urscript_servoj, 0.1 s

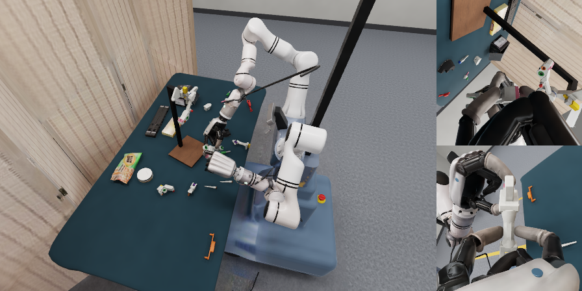R joints 102 -70 26 -107 60 39 -11, 311 139 238, -30 89 -35, 76 0 -65, 14, tips 14 96 114, 4 114 148, -8 77 94, -25 82 78, -43 76 77. L joints -7 -102 -3 -98 103 105 35, 322 195 251, 60 -74 -29, 62 21 76, 23, tips 18 96 115, 44 116 141, 34 76 79, 51 74 70, 61 81 51. Camera 133 785 1053, 15 -63 -76, -97 -24 0
servoj([1.7855, -1.2193, 0.4610, -1.8635, 1.0462, 0.6865, -0.1953]) # right
rq_move(221) # right
set_thumb([0.014, 0.096, 0.114]) # right
set_index([0.004, 0.114, 0.148]) # right
set_middle([-0.008, 0.077, 0.094]) # right
set_ring([-0.025, 0.082, 0.078]) # right
set_little([-0.043, 0.076, 0.077]) # right
servoj([-0.1250, -1.7818, -0.0548, -1.7140, 1.7961, 1.8247, 0.6181]) # left
rq_move(197) # left
set_thumb([0.018, 0.096, 0.115]) # left
set_index([0.044, 0.116, 0.141]) # left
set_middle([0.034, 0.076, 0.079]) # left
set_ring([0.051, 0.074, 0.070]) # left
set_little([0.061, 0.081, 0.051]) # left

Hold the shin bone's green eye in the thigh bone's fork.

rq_move(255) # right
servoj([-0.1137, -1.7668, -0.0449, -1.7186, 1.8059, 1.8324, 0.6077]) # left
rq_move(180) # left
